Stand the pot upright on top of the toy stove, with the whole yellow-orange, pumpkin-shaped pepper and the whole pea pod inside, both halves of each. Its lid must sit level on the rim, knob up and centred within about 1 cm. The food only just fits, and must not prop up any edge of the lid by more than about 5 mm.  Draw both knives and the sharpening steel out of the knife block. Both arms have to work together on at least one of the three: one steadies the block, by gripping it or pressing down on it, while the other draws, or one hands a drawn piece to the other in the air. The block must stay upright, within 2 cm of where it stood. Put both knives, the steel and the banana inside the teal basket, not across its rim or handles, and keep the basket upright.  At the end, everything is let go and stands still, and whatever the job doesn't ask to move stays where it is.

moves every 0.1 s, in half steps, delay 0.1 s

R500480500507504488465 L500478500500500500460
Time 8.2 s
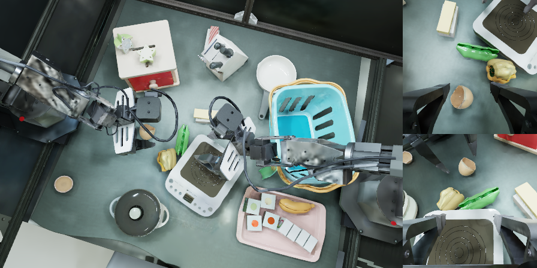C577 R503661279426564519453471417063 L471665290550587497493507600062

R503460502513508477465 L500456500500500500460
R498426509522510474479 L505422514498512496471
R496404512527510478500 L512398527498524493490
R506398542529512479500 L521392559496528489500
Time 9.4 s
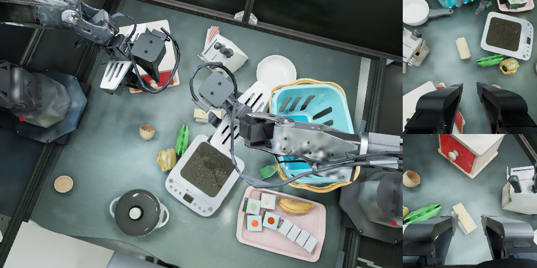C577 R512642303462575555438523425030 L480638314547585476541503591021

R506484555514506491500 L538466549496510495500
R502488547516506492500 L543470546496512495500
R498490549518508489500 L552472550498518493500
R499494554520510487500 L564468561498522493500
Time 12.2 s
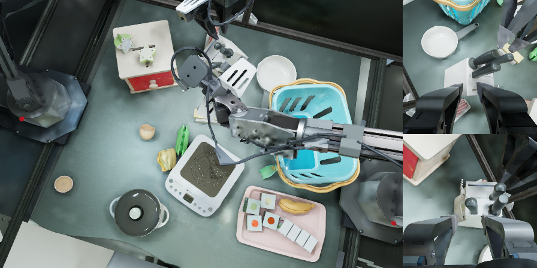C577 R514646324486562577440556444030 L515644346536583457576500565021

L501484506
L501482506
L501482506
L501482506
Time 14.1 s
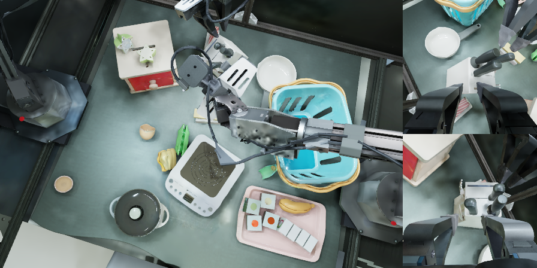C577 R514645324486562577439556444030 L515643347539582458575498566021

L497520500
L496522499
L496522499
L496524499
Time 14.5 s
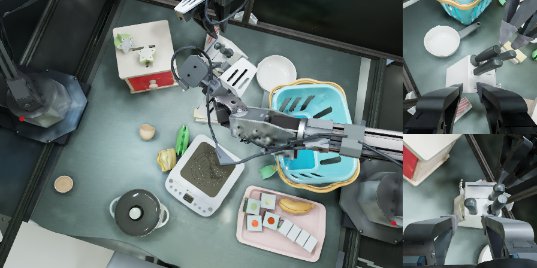C577 R514645324486562577439556444030 L514645347539582458575498566021

L496522499
L496522499
L496524499
L496524499
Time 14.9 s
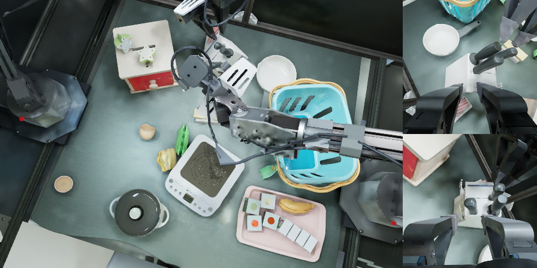C577 R514645324486562577439556444030 L514646347540582458575497566021

L496526499
L494528498
L494528498
L494528501
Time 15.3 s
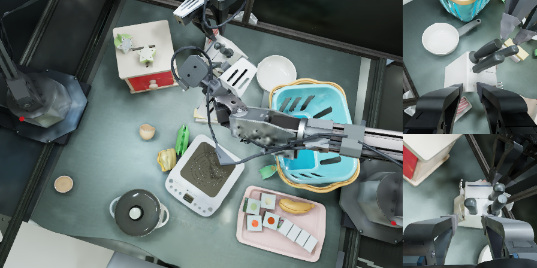C577 R514645324486562577439556444030 L514648347540582458575497566021

L495530496
L494530498
L495534496
L500500500500500500500
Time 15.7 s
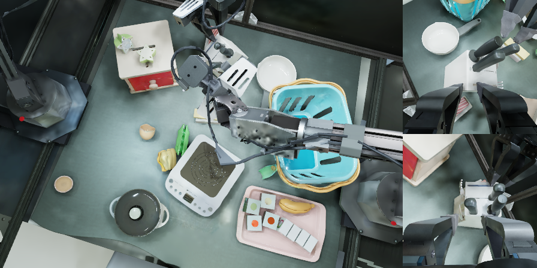C577 R514645324486562577439556444030 L514648348541581458575497566021

L500500500
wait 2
R497510510 L497506498
R497520520 L495510496
R495526526 L495512496
R497530530 L494514495
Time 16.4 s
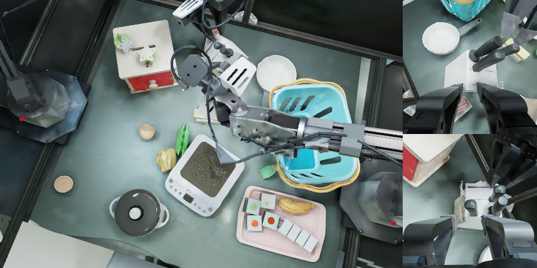C577 R514647326486562577440556443030 L514648348541581459575496567021

R497528528 L494516495
R494518518 L494518495
R493516515 L494516495
R492514517 L492516497
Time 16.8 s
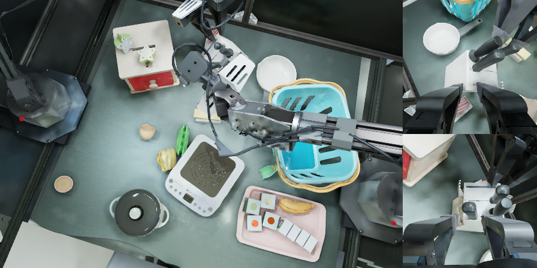C577 R514649328486562577440556443030 L514648347542581459574495567021

R493516520 L495516496
R494516521 L495516496
R493516520 L492516497
R495514516 L494516498
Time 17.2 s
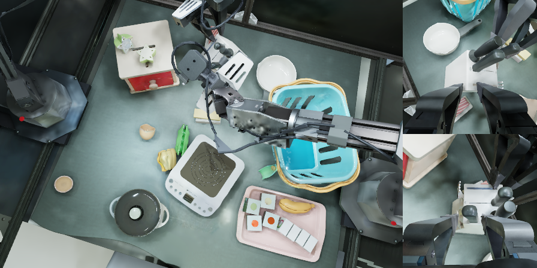C577 R513651331486562577440556443030 L513648347542581459574495567021

R494510511 L497514498
R496508509 L496514499
R495506506 L495514496
R495508506 L497512498
R497508508 L497512498
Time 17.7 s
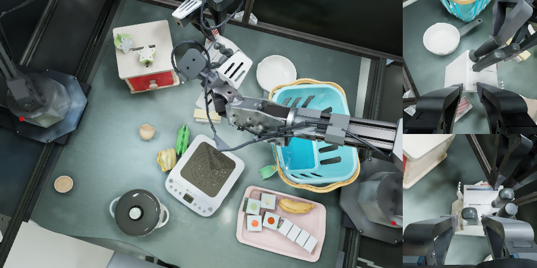C577 R513652331486562577440556443030 L513648347542581459574495567021

R498504506 L495514496
L495514496
L496514499
L495514496
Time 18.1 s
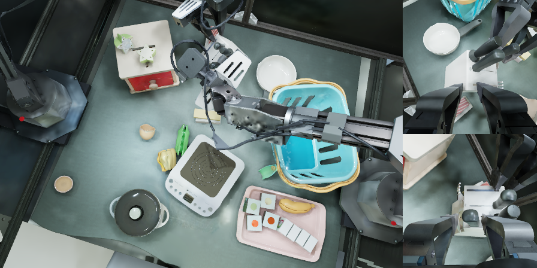C577 R513652332486562577439556444030 L513648347542581459574495567021

L494514498
L495514496
R500500500499498502471 L497512498
R500502497500500500471 L495514496
R501504496497500500485 L496514499
R499502494497500500487 L497514498
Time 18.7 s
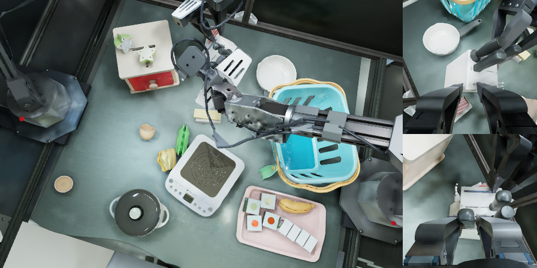C577 R513652333486562578439557444014 L513648347542581458574495567021

R499504494497500500487 L496514499
R499504494498498499487 L497514498
R489480484 L497514498
R475456473 L497514498
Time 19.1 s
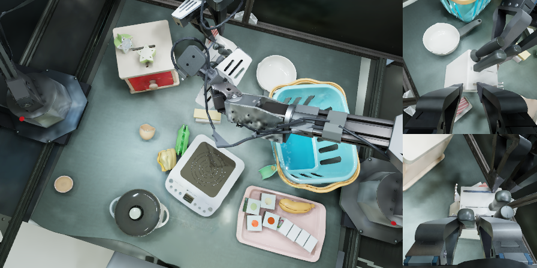C577 R513651333487562577440556444014 L513648347542581458574495567021

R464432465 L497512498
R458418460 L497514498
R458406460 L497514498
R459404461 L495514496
